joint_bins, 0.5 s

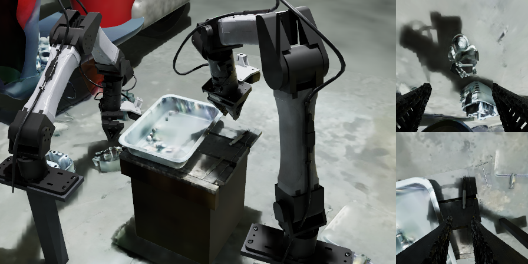R joints 47 104 82 -60 15 64, 284 -74 97, 28 -8 -96, -33 -95 -1, 31. L joints 6 153 101 -42 -8 60, 430 378 -167, -9 13 -99, -81 -58 0, 94. Camera -677 -364 751, 76 30 -58, 36 -93 0

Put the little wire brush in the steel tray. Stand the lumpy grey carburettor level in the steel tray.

128 128 128 129 129 129 81 128 136 130 134 128 127 255
